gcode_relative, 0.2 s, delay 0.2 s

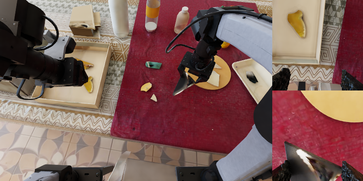R 349 -198 79, -4 0 -100, -50 -86 2, 60. L 281 190 187, 32 -17 -93, -5 -98 17, 62. Camera 61 10 552, 44 0 -90, -1 -100 0

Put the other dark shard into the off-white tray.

T1 G91 G1 X-1.4 Y-54.1 Z-3.8 A0.9 B0.3 C7.5 S56.3
T2 G91 G1 X0.0 Y0.0 Z0.0 A0.0 B0.0 C0.0 S62.9
